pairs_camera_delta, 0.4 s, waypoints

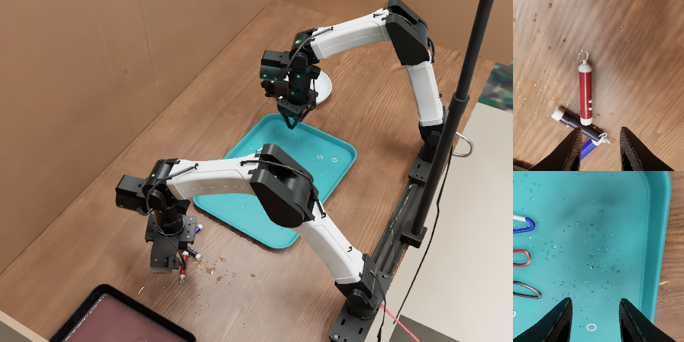R 104 -133 1496, -2 65 76, 61 -60 52, 35. L -184 176 1234, -2 64 76, -100 -4 1, 28. Camera 1120, 0 -66 -76

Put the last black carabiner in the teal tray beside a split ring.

R: position x=+25 y=-134 z=+111 rotation rx=+0.2 ry=+9.4 rz=+11.6 grip=+1 | L: position x=-1 y=-1 z=+0 rotation rx=+0.0 ry=-0.1 rz=+0.1
